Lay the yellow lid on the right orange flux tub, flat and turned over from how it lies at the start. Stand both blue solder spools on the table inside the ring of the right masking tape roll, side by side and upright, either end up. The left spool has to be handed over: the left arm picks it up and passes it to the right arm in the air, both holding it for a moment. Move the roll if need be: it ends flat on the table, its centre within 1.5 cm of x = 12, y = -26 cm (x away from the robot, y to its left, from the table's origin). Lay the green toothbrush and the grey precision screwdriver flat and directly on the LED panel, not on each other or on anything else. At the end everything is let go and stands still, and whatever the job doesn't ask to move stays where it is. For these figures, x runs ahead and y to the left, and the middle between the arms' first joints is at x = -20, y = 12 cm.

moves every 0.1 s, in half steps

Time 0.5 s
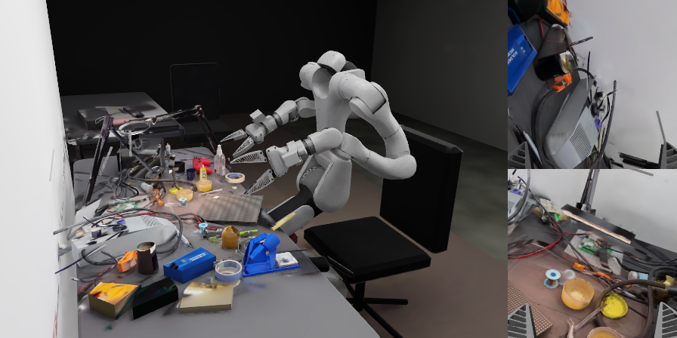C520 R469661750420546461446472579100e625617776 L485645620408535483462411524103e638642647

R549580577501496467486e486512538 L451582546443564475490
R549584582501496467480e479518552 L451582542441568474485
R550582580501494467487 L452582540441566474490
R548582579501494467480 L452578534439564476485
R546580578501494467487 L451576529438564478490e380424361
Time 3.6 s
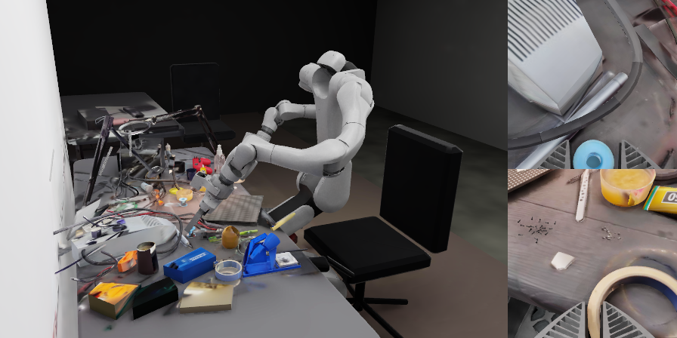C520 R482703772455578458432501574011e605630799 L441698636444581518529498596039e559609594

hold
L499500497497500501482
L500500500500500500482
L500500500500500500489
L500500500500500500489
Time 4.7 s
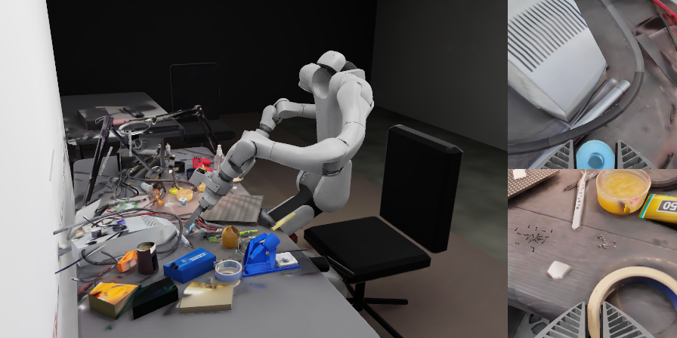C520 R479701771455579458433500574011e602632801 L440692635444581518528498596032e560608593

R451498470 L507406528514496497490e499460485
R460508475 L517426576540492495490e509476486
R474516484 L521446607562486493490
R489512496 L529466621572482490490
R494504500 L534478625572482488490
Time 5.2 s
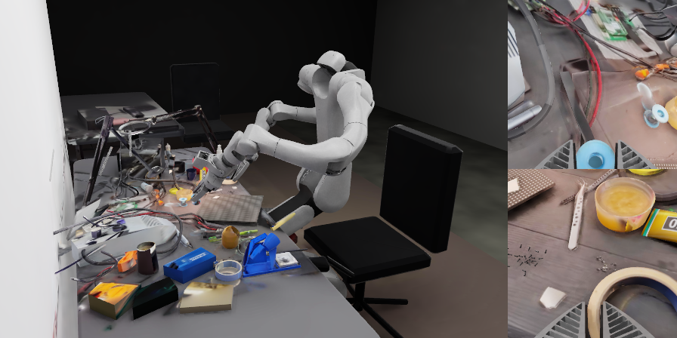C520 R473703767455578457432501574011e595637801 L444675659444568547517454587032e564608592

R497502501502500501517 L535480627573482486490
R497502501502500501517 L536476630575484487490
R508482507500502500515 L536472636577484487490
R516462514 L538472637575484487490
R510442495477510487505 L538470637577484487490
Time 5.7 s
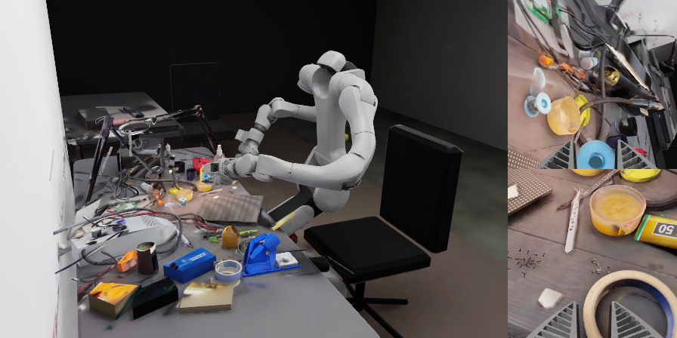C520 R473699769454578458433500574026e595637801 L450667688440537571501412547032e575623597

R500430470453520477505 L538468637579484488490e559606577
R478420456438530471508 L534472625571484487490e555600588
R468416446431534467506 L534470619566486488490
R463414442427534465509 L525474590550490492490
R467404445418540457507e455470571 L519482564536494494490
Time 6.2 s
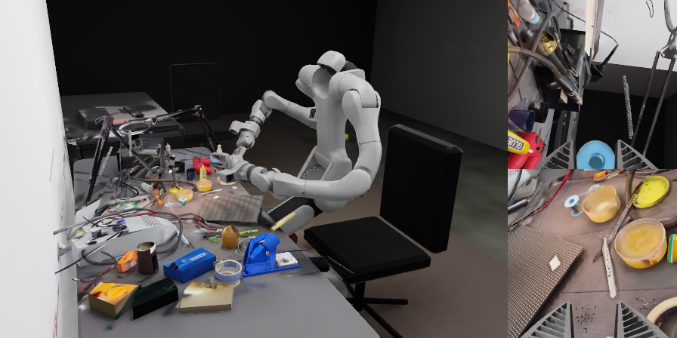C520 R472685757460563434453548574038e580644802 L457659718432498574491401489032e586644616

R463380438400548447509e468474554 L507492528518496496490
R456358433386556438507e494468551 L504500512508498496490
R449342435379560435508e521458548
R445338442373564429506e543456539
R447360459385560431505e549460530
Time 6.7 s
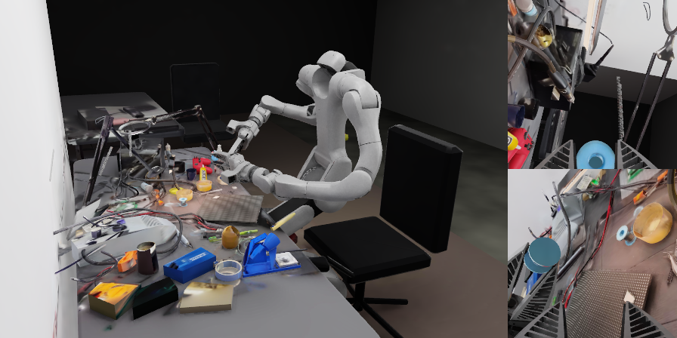C520 R470668741457536417476584548049e579640807 L458659720431495572490402484032e588647619

R447388483401554432500e551466518
R457434506429542444500e538474512
R472476518459526462500e525482507
R490508516488510485500
R499506502
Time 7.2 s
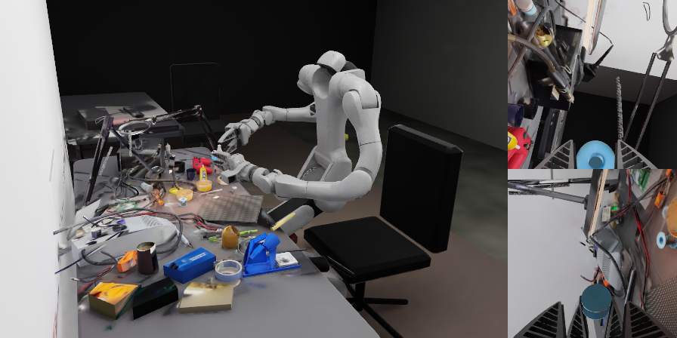C520 R465656739446517417507599515050e585637809 L458658720431495572490402484032e588647619

hold
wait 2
R492506487
R482510474
R472512460
R466510452
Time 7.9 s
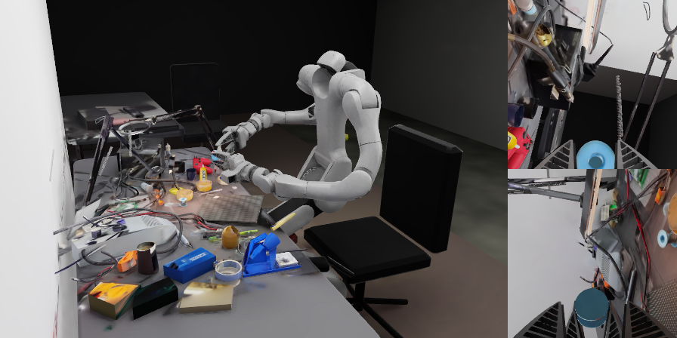C520 R461659733446517417509599514050e583639807 L458658720431495572490402483032e588647619

R470506459
R475504468
R487502483502498501489
R496498494502498501489
R498500499502500501495
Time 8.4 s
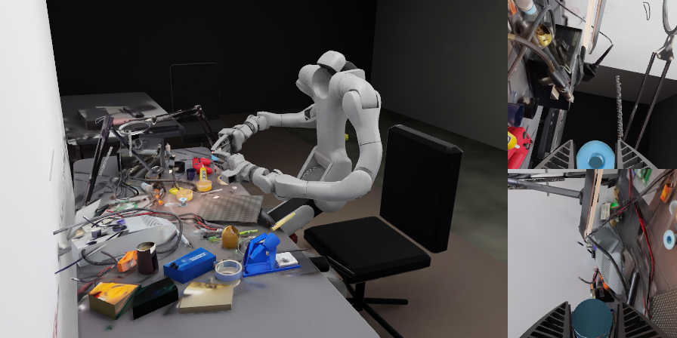C520 R457660727447517417508598515039e579642805 L458658720431495572490402483032e588647619

hold
hold
hold
R500500500500500500482
R500500500500500500482
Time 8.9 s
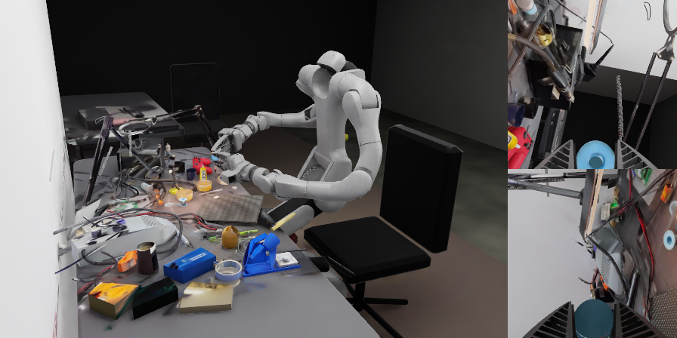C520 R457660727447517417508598515033e579642805 L458659720431495572490402484032e588647619

R500500500500500500489
R500500500500500500489
R500500500500500500489
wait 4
L500500500500500500516
L500500500500500500516
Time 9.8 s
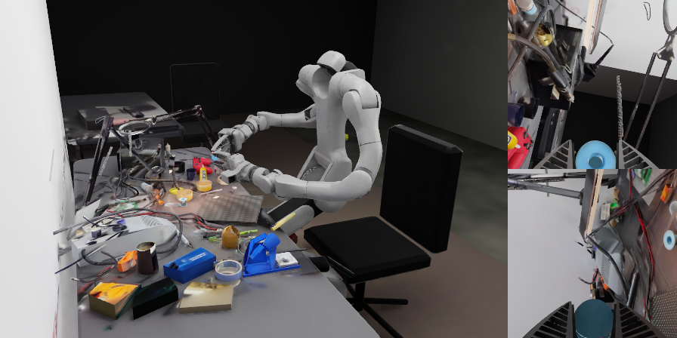C520 R457660727447517417508598515033e579642805 L458659720431495572490402484035e588647619

L500500500500500500513
hold
hold
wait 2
R510496519 L512502485
R521492535 L525502471
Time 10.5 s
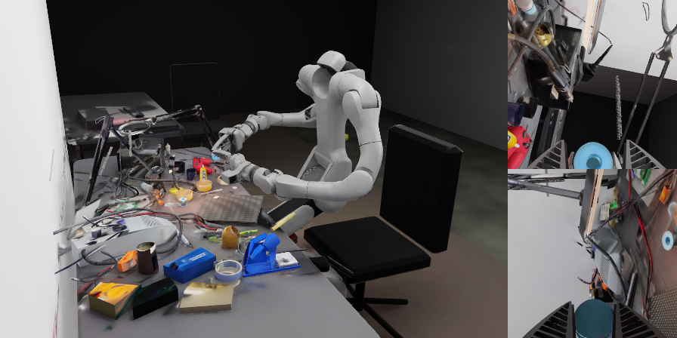C520 R458660729447518417508598516033e579641806 L459658718431495572490402483047e590645617

R531510560524490511490 L546516442485500499500
R539532576544482520490 L561528424473498499500
R539550580560476528490 L567546409451496495500
R538558582569472531490 L568562401434494493500
R538554577571470534490e511448551 L567564397428494493500
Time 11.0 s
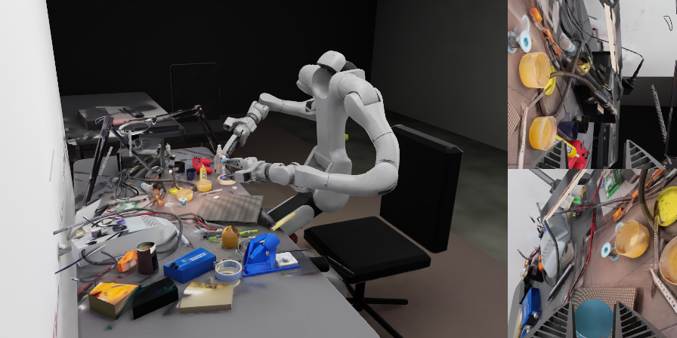C520 R465671752453545424481579559033e579635814 L472665696428522566488403519047e606632604

R536552577571470534490e535430555 L572568396428494493500e571420457
R544558578572470530490 L569564397430494494500e562426469
R544558580572470530490 L572566401431492492500
R539550574566472530490 L571562398429492491500
R538546567560474528490 L571560398431494492500
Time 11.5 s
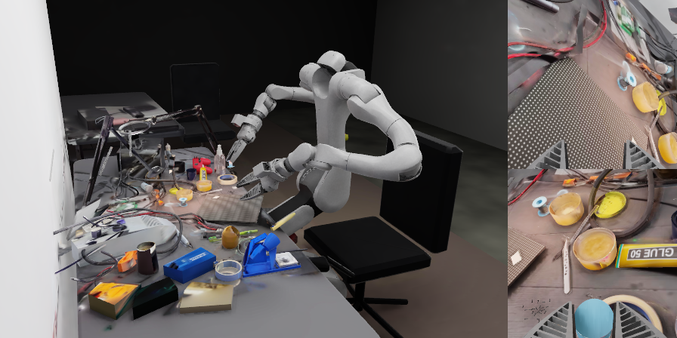C520 R471683776450572451447519583033e592619821 L488680669426559533480434572047e619615597

R534538546543480518490 L567556397431494492500
R530530528528486510490 L567556397431494492500
R516516514515494505490 L557546408438494495500e509502505
R510506502e511510487 L550542414444494497500e512522515
R504504499e504522484 L538530435458496498500
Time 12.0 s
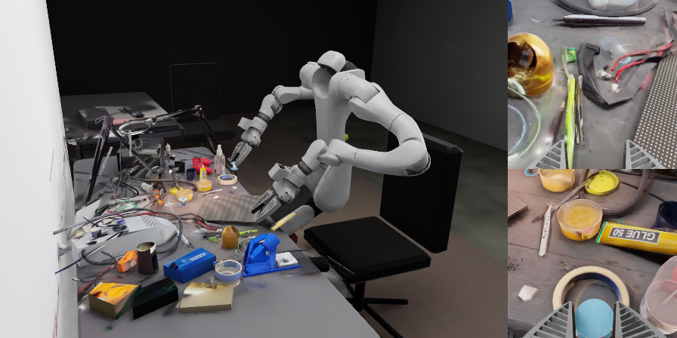C520 R474687782448576461440499580033e601612821 L502692645429570492473482595047e621612597

L527520454471498498500
L511508474484498498500
R503502499 L504502489494500500500e507514509
L495496492e508508507
hold
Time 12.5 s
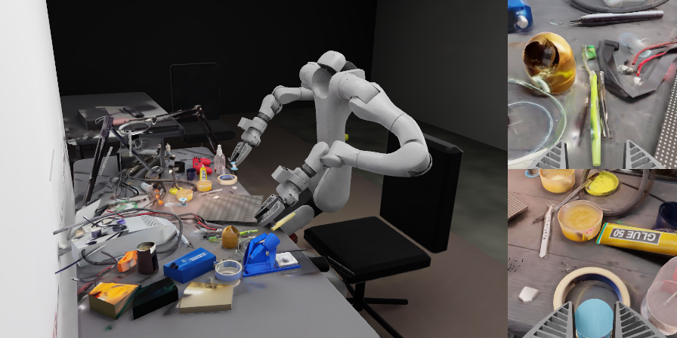C520 R474687781448576461440500580033e601613820 L505694641429569486472491596047e623614598

L499500496
L498500495
L499500496
L499500496
hold
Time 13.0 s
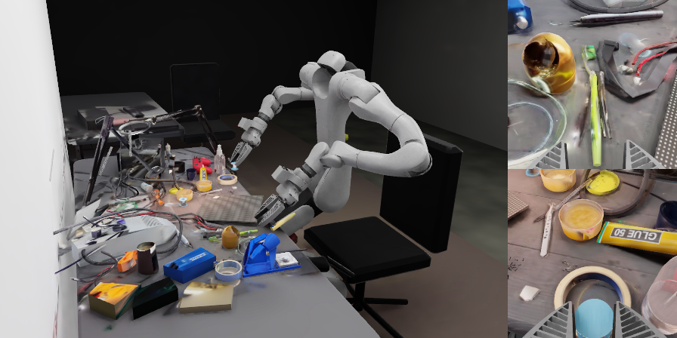C520 R475687781448576461440500580033e600614820 L505694641429569485472492596047e623615599

hold
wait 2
R487508489 L488510498500498500484
R473516480 L475520497500498500484
R453524470 L462526493500498500482
R443532463 L457530491499498502490e495558532
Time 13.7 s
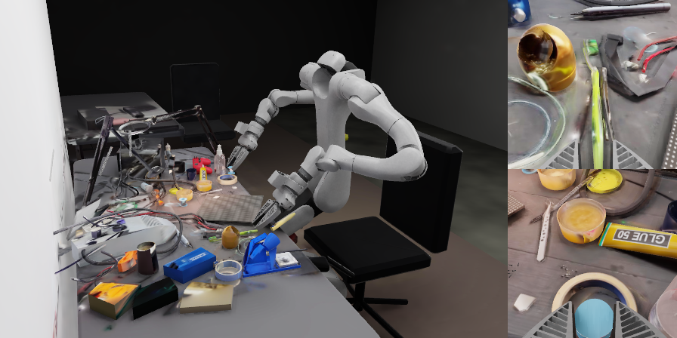C520 R469693777449577461440500580033e595619820 L501699640430570484471493595022e621620601

R456534469 L468526495e506550536
R470534483 L487524502
R476524491 L493512502
R473512492 L497502503
R481502495 L497498503500500500480e511514517
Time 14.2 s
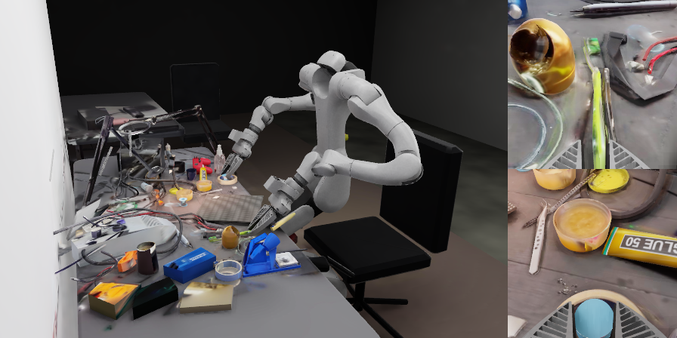C520 R463699772449576461439500580033e587624820 L498703639430569483470493595014e622626605

R491498501 L497498503500500500480e511514517
L500500506503500499492
L501500504502500501492
L501500504502500501492
R497500501500500500514
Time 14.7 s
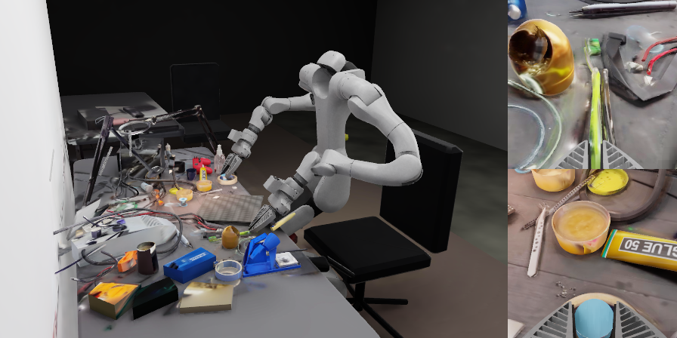C520 R463699772449576461439500580033e587625820 L498703639430569484470492595008e623628606

R497500501500500500511
R499500502500500500508
hold
hold
hold
R507480505 L498480506
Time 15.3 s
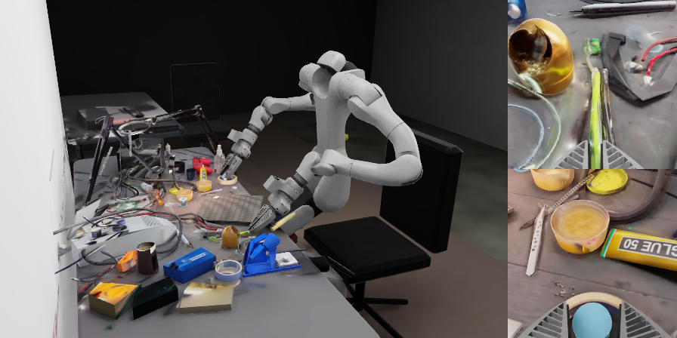C520 R462699773448576461439500580042e586625820 L498702640430569484470492595008e623628607

R512462509 L497460509
R496458471 L491430524500510500492
R473462433497500501500 L489412536500520500492e497504501
R440464402496496505506e405568474 L491442554499546502492e509462476
R423472383496494505506 L496484575502566501492
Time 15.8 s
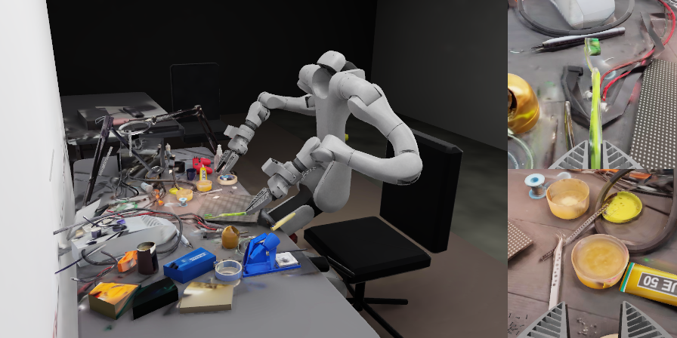C520 R458692759449576460439501579045e574631818 L495687649427568501493491599008e622623603

R410474378497484508500 L512512579499576497492
R407476379497476508500e348512496 L512514568497576497492
R411486383501468504500e341478511 L509514563495576496492
R407488388502462505500 L497506554494574500492
R410484397500464506500 L488498545494568504492e427480474
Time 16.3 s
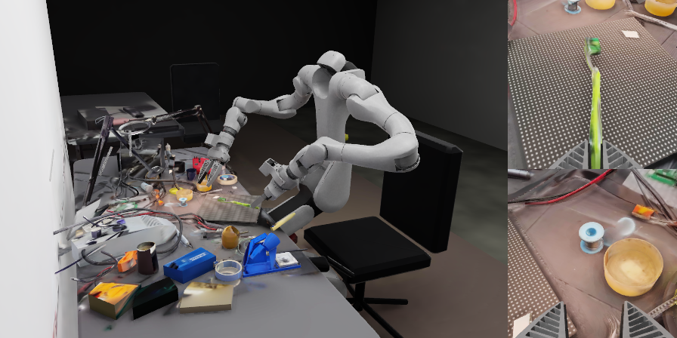C520 R440694727462575446420503560046e539634815 L499691669447570548559490580008e610603590

R407480411499468508500 L474486535495560507492e429510485
R423478432499476508500 L476486530498544506492
R432468452499484508500 L467480514497530508492
R465480474501492504500 L477486504501514504492
R480482491 L478486496
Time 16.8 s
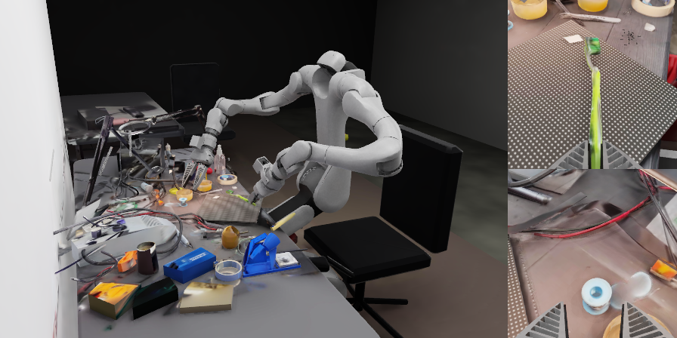C520 R427691714469574440411500546046e520630810 L497690676463570561580491559008e599605588

R494496498 L489494496
L492496497
L494496498
L494496498
L496498499
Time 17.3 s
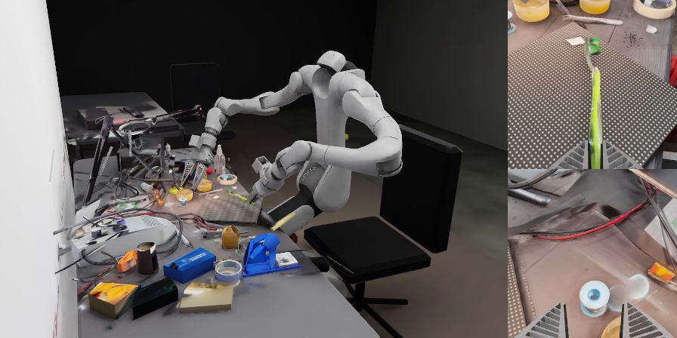C520 R427691714469574441411500546046e520630810 L496690675462569562580491559008e599605588

L496498499
hold
hold
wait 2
R493510489 L499512504
R487520478 L496522505
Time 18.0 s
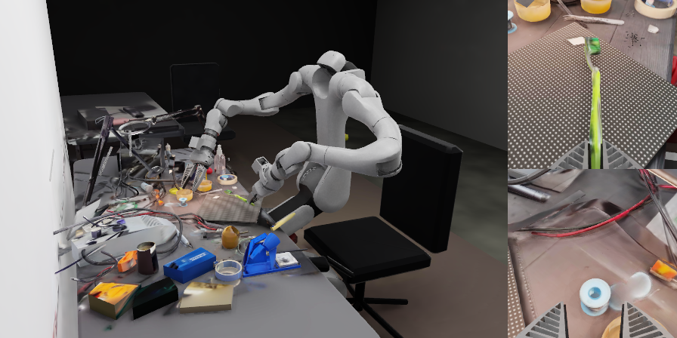C520 R427693713469575441411500546046e519631808 L495691675462569561580492559008e599606588

R477526464 L493530508
R471528458 L492532510
R473522463 L495524507
R477514470 L497518503
R487506483497500501493 L499510502
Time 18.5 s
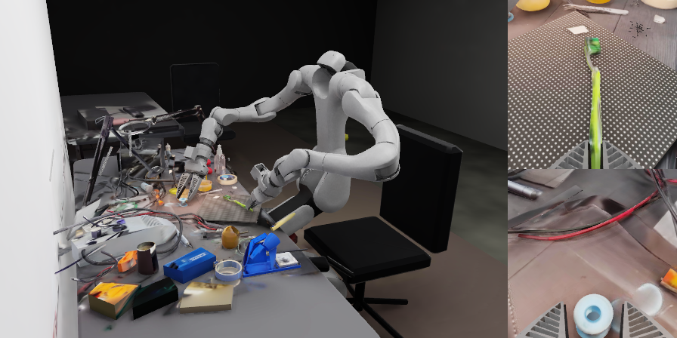C520 R422701706469575441411500546045e516635801 L494697677462569561580492559008e597610589

R495496492497500501493 L501504503
R499496497
hold
hold
hold
R501498498500500500482 L502500501500500500516
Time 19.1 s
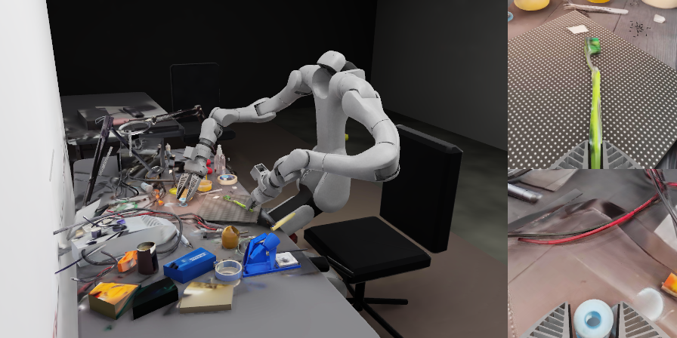C520 R421701705469574441411500546039e516635800 L494697677462569561580492559008e597611590

R501498498500500500482 L502500501500500500516
R498498499500500500489 L500500500500500500514
R498500499500500500490
R500500500500500500490
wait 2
L504482495
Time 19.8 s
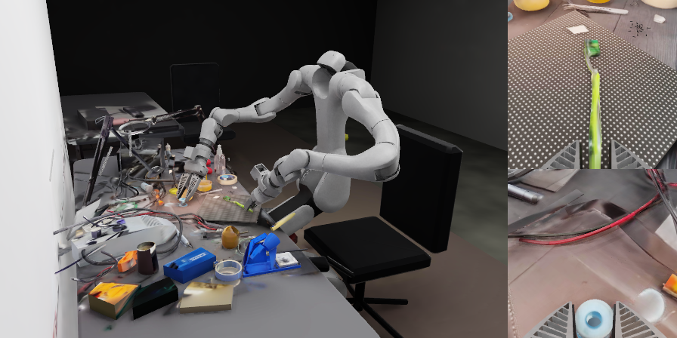C520 R422701705469574441411500546032e516635800 L494697677462569561580492559022e597611590

L508462490
R509484505 L486460463490502498505
R517468511 L462470433479504499505e467488492
R542452524 L428466406470504502508e439488491
R564444536 L408470395466504500507
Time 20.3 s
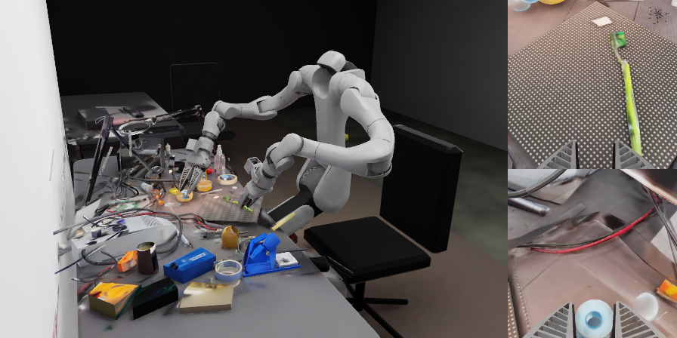C520 R424693707468573440412499547032e517633804 L489690665464577553582498557029e592606587

R583458564501504498490 L397468386469502504510
R595474585501510496490 L388464381473502505507
R602514605505514493490 L398482382478502503506
R603538614505516493490 L395484384483500505500
R603544616503518491490 L401498386492500505500
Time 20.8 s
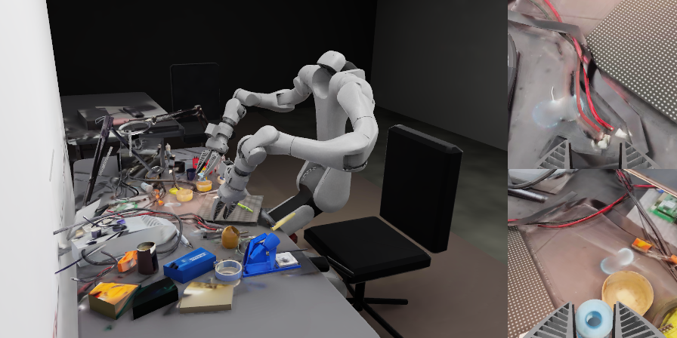C520 R442682732459572445418497557032e543628820 L464689634466587535584511554040e573600587

R601542615502520490490 L405508387
R597534614501522492490 L417516395
R593530614500522494490 L424514409
R590526615498520495490 L443510435499500502505
R588522617498522495490 L457504455499500502505
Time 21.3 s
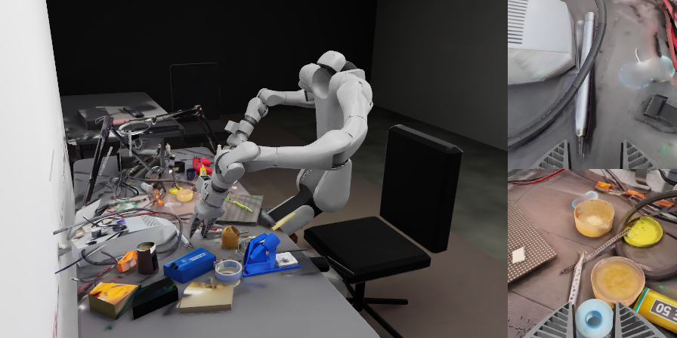C520 R461686761451573453430499571032e580622824 L448693612465587535583512554043e561599590

R579520605499520496490 L476498479
R568514595499518496490 L489496494e487482500
R551510571501514498490 L498498499e492482497
R536508553501510498490 L491488495
R520502526e528498480 L492488499
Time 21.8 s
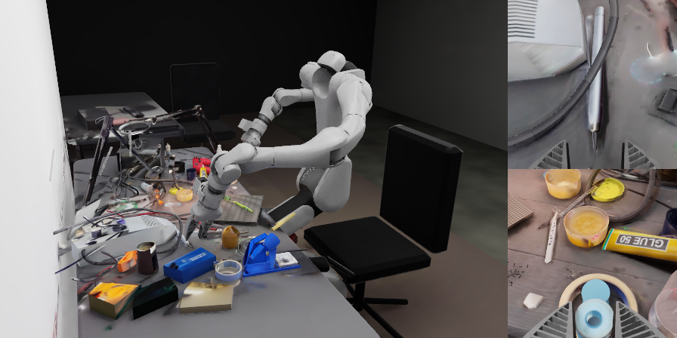C520 R474688780447574459439500579032e602613819 L446694610465587534584513553044e558597590

R507502511e512508485 L497494503
hold
hold
hold
hold
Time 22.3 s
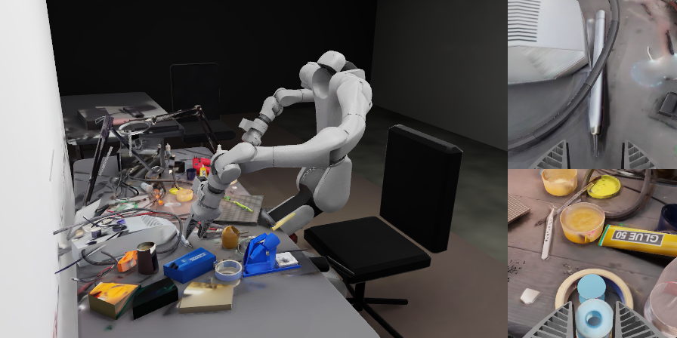C520 R474688781447574459439500580032e603614818 L445693610464587535583513554044e558597591

hold
hold
R494510498 L488510515501504498489
R489520496 L479518529500508500489
R484524496 L469528538500510500484
R482522498 L467538537498508499490
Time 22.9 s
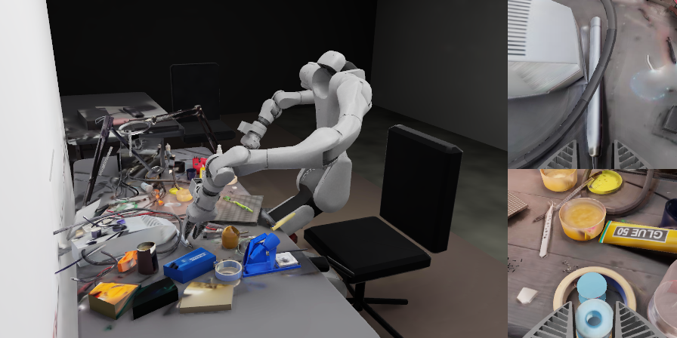C520 R473692780447574459439500579032e601616818 L441698616467587537586512550024e552598593

R476520489e481528495 L475534529
R473520482e475532493 L483528517
R479518488 L492518504
R490520498 L498510499
R502518507 L501504496498502499478e496490501
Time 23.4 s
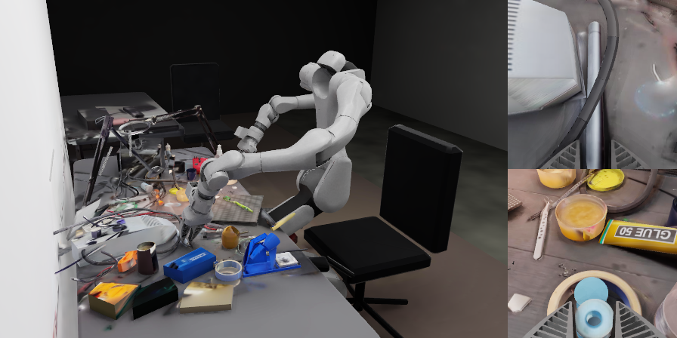C520 R469697777447574459439500579032e597621817 L438702619467587537587512549018e548600597

R509512512 L502504494498502499478e496488499
R510512508 L498498495499500502486
R508514503 L498498495499498502486
R504512501 L514500507500500500486
R502510501 L530500517
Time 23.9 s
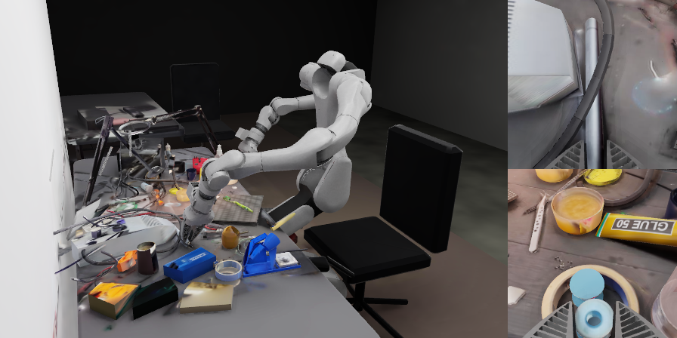C520 R470699779446574459439500580032e599620817 L439702619467587536587513548014e548599596

R503506499 L551488529
L567476537
R500502500500500500514 L572446543
R500502500500500500512 L571422545
R507486505500500500508 L573444575501494496490
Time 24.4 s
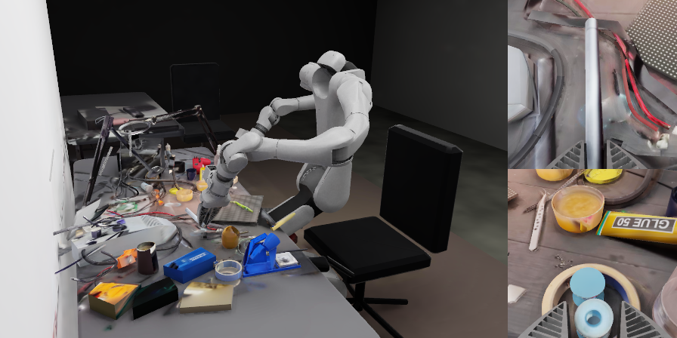C520 R470699779446574459439500579042e598621816 L454688631466587536586513549014e563596588

R514470509 L582484604502490494490
R488460493500508500500 L591510624503490491490
R462462476498518499500 L590512626503490491490
R418466456499524502500 L584512620505492493490
R391474444499530502500 L582514615505494493490
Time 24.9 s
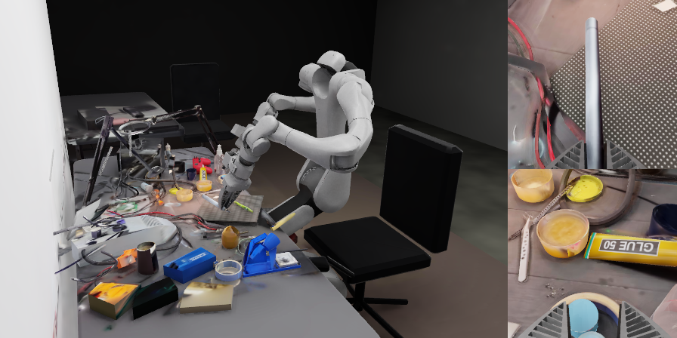C520 R463694775443575468451500587042e589630812 L471687658465587535581509558014e567603589

R376480432499524504500 L565516590503496492490e489540517
R365482432498518506500 L553514570503500492490e484522514
R365496438496512505500 L523504530
R367504444497506503500e369528463 L510500512
R386512457e393504491 L507502505
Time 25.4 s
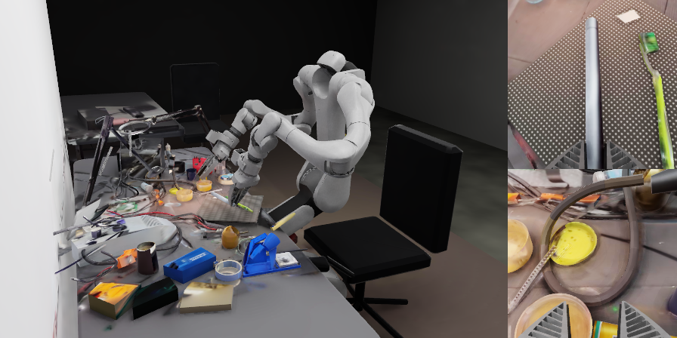C520 R434696759439575474462500592042e556651795 L478688668467588536580506559014e566608591

R395510468 L507504505e496480492
R424506475 L509504505e497474490
R442502485 L497498497
R468500495e477490515
R487496500e493490519 L504502501
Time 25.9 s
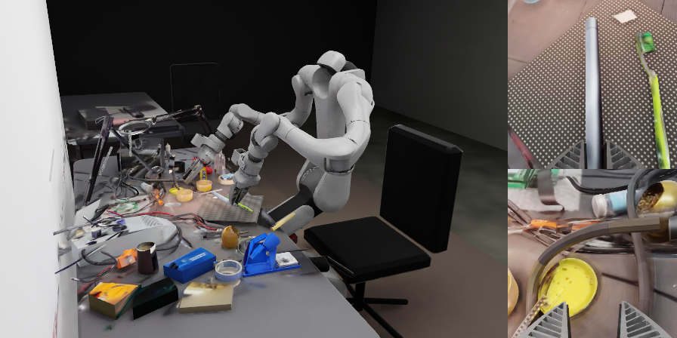C520 R419698754438574475462500593042e543650794 L479688669468588536581506559014e565606591

R497498503 L504502501
hold
R503502497
hold
hold
